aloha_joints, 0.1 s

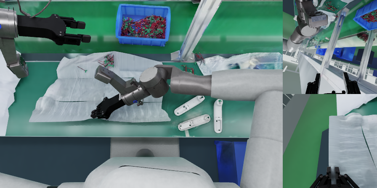R joints 81 21 -108 -100 103 19 20, 225 192 163, -37 84 -40, 78 4 -63, 9. L joints -121 71 102 -95 91 -51 55, 407 168 421, 18 -85 -50, 85 39 -35, 51. Camera 152 13 854, 21 1 -98, 1 -100 -1
[-2.107, 1.242, 1.786, -1.659, 1.588, -0.897, 0.961, 0.73, 1.412, 0.370, -1.886, -1.746, 1.801, 0.340, 0.352, 0.12]

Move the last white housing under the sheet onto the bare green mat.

[-2.101, 1.274, 1.789, -1.613, 1.592, -0.874, 0.971, 0.74, 1.398, 0.379, -1.914, -1.811, 1.747, 0.294, 0.282, 0.00]
